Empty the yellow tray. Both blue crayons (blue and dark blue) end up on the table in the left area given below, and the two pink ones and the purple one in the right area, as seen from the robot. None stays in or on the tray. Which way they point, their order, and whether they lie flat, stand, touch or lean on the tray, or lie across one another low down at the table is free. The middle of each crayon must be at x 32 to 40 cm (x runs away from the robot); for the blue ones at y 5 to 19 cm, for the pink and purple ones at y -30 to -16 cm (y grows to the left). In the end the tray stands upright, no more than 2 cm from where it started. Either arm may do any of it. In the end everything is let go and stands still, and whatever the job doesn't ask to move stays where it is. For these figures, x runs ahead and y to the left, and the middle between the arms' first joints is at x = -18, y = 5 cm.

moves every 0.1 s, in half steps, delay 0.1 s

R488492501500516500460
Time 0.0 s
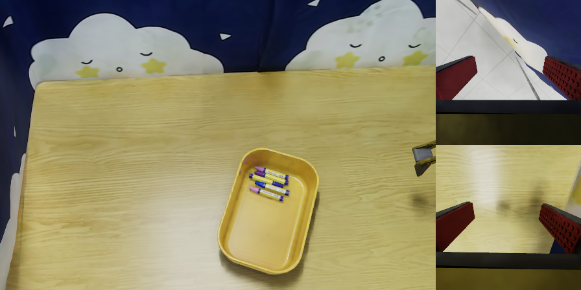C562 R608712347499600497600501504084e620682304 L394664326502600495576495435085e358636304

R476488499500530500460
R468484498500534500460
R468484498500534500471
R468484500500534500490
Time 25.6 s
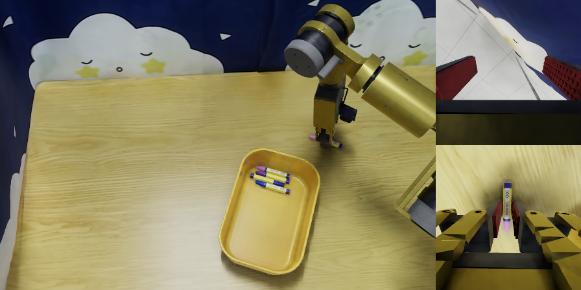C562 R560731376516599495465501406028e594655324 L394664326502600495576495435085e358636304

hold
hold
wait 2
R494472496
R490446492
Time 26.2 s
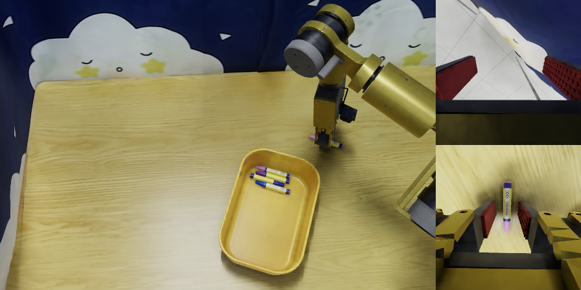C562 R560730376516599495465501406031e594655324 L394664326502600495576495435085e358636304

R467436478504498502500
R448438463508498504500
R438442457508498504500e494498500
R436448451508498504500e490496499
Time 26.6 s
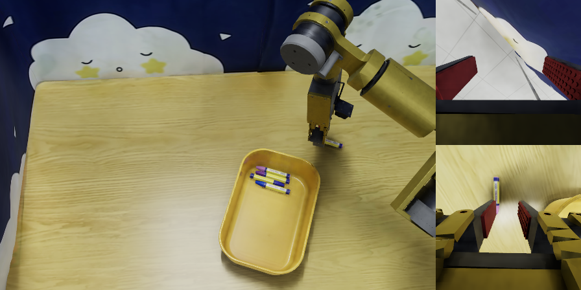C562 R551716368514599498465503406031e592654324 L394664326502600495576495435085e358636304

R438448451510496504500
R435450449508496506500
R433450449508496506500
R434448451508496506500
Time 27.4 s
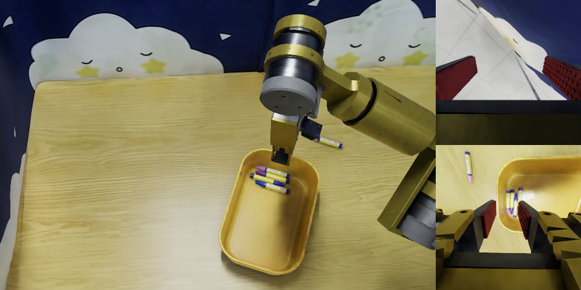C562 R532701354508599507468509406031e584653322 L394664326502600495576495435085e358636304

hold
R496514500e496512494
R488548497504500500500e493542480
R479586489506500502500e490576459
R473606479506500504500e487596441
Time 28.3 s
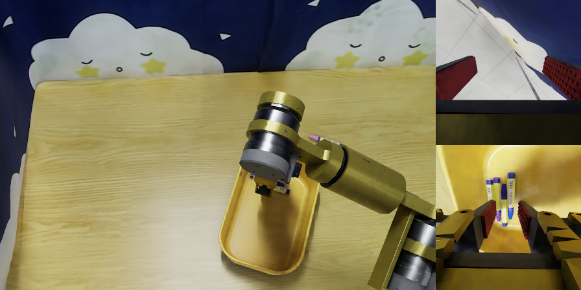C562 R526727349505599513467514407031e581674308 L394664326502600495576495435085e358636304

R498506496
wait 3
R500500500
R500504500
R500506500
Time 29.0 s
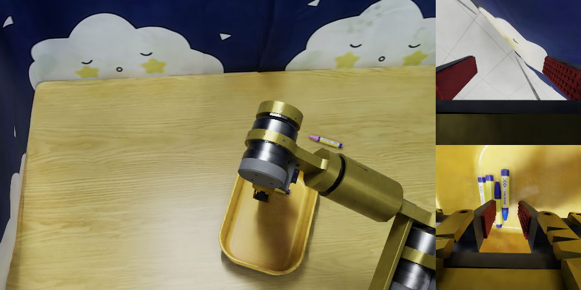C562 R525728348504599514467514407031e581677306 L394664326502600495576495435085e358636304

hold
Re511494511
R500504500e511494511
R504504504
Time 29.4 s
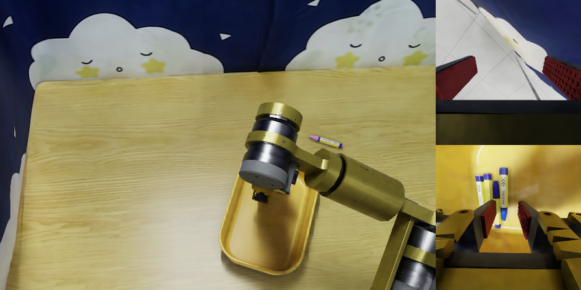C562 R525729348504599514467514407031e581676307 L394664326502600495576495435085e358636304

R500504500
R498504498
R498504498
R500504500
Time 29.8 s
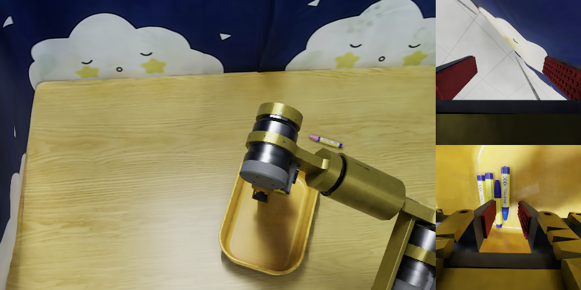C562 R525729348504599514467515407031e582676307 L394664326502600495576495435085e358636304

R500506500
R500504498
R500504498
R498504498
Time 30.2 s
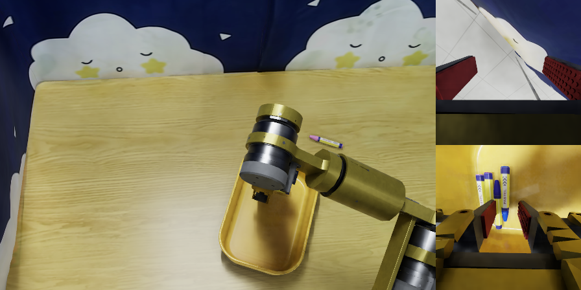C562 R525730349504599514467515407031e582676307 L394664326502600495576495435085e358636304

R498504498
R500500500
R500500500
hold
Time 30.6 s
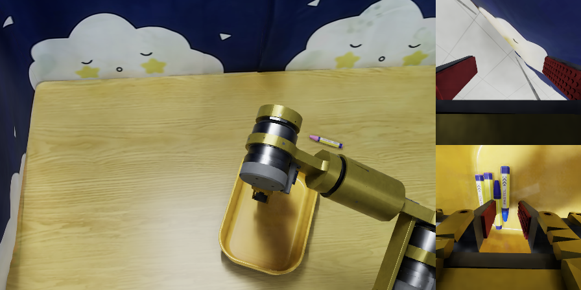C562 R525730349504599514467515407031e582677307 L394664326502600495576495435085e358636304

R500500498
R500498498
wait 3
R502500496
R504500494
R504500494
R502502494
R502500492
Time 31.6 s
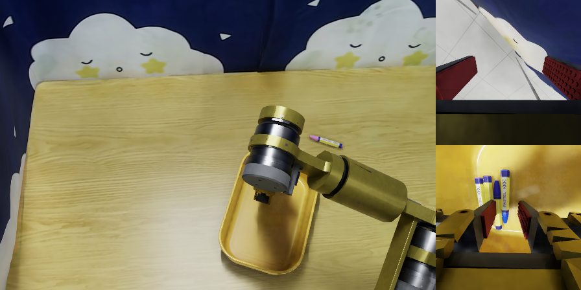C562 R526730348504599514468515407031e583677307 L394664326502600495576495435085e358636304

R502500492
R502500496
R502500496
R500500496
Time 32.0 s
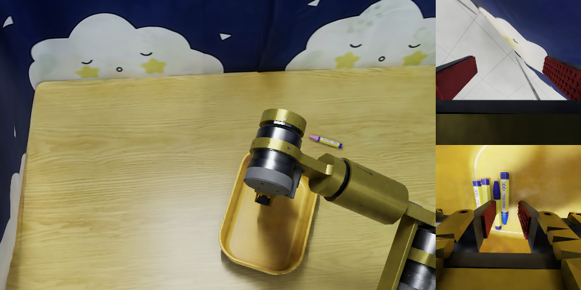C562 R526730347504599514468515407031e583678306 L394664326502600495576495435085e358636304

R500502494
R502500494
R502500494
R502500496
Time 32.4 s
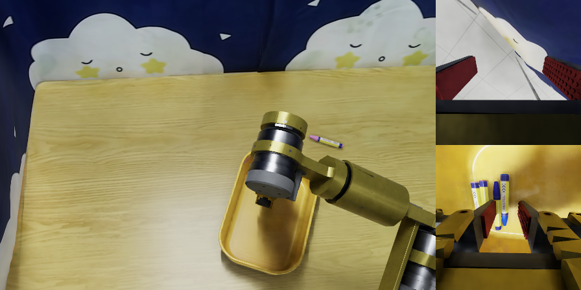C562 R527730346504599514468515407031e584678306 L394664326502600495576495435085e358636304

R500500496
R500500496
R502502494
R502502494
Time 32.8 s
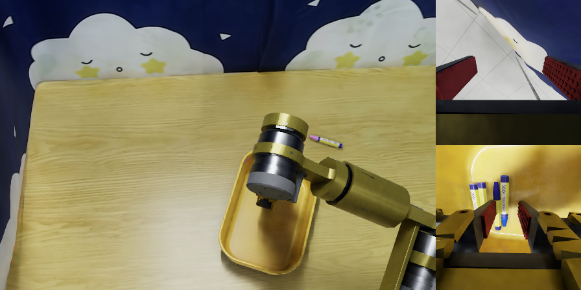C562 R527730345504599514468515407031e584679306 L394664326502600495576495435085e358636304

R500500494
R500500496
hold
hold
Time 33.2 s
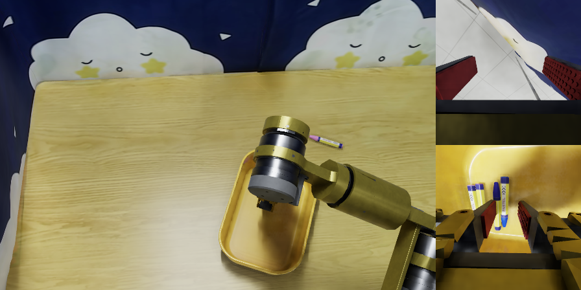C562 R527730344504599514468515407031e584679305 L394664326502600495576495435085e358636304

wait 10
R500496502498500502500
R500492502494500502500
R502492506490502503500
R504492508488502505500
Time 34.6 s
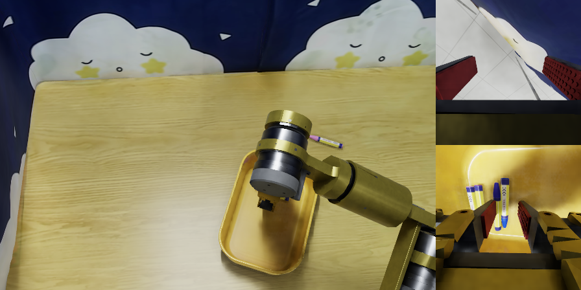C562 R528730344503600510467510406031e584678307 L394664326502600495576495435085e358636304

R503492510486500505500
R503490512486500505500e513472529
R502494508494502502500e513480523
R504498506
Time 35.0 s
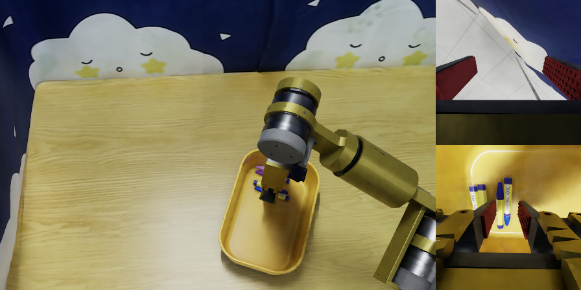C562 R528728346499600501467501406031e585675310 L394664326502600495576495435085e358636304

hold
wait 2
R498502498
R498504496
R498504496498500502500
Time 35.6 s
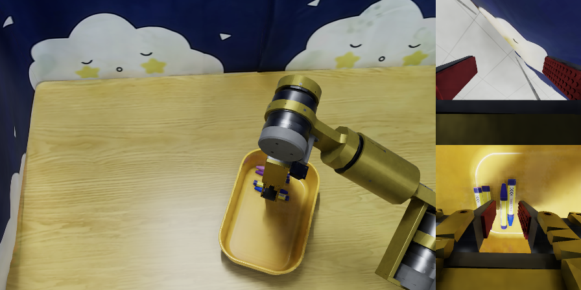C562 R528728346500600501466501406031e586674311 L394664326502600495576495435085e358636304

R500504498e514494509
R502506500e515494511
R504506502
R500504500
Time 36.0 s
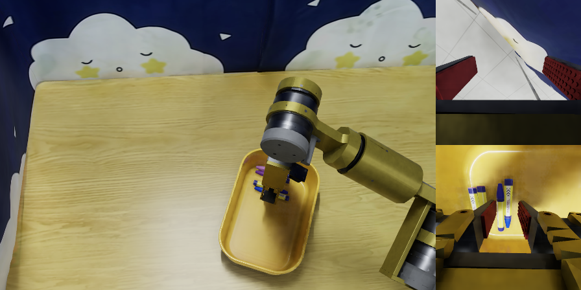C562 R528730345499600500466500406031e588674311 L394664326502600495576495435085e358636304

R500504500
R500504500
R500504500
R500504500
